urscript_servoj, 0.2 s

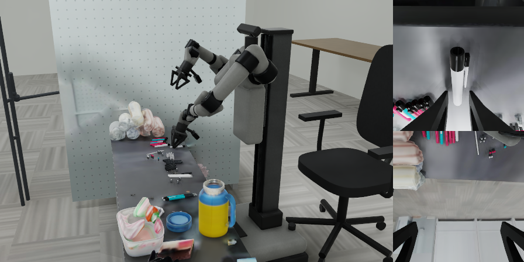R joints 52 76 111 -142 14 -68 -84, 281 -253 329, 56 1 -83, 1 100 2, 89. L joints -44 -9 -98 -81 -66 9 -69, 304 -216 15, 37 -9 -92, 11 99 -5, 22. Camera 856 1708 826, -31 -89 -34, -94 33 0
servoj([0.9027, 1.3315, 1.9303, -2.4712, 0.2394, -1.1845, -1.4640]) # right
rq_move(2) # right
servoj([-0.7732, -0.1559, -1.7122, -1.4184, -1.1562, 0.1490, -1.2063]) # left
rq_move(192) # left

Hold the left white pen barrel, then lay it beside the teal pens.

servoj([-0.7657, -0.1621, -1.7130, -1.4012, -1.1601, 0.1431, -1.1969]) # left
rq_move(191) # left
